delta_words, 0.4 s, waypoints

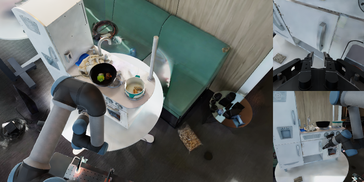R -317 1250 629, 1 65 76, 100 0 -2, 25. Camera 1535, 0 85 52, 100 0 0

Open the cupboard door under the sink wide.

R down 4 near 2 tipaway 0 close 1
